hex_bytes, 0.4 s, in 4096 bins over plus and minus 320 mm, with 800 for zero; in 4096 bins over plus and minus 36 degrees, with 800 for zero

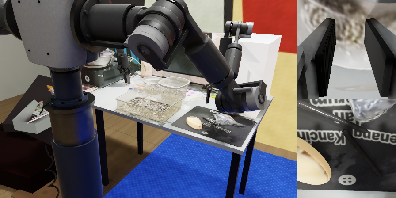R 305 445 988, -4 100 -2, 83 2 -56, 74. L -142 516 1543, 16 98 14, -65 0 76, 23. Camera 539, 0 39 92, 100 0 0

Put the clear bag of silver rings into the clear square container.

80080080080080080002B8757C77E97F9847814AEF
